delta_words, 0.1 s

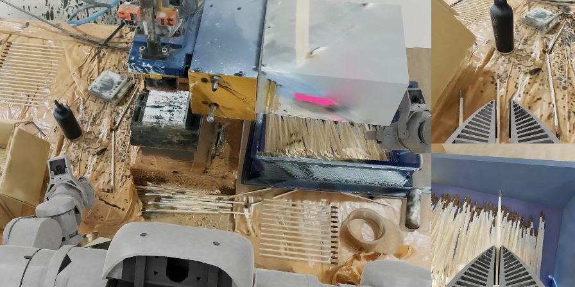R 384 1073 783, -22 81 54, 97 15 17, 4. L -339 1113 674, -17 71 68, 97 -1 25, 18. Camera 1147, 0 82 58, 100 0 0

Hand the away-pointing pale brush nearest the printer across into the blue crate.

R left 1 down 8 tipaway 0 close 4 L left 1 down 1 away 3 tipaway 0 open 1
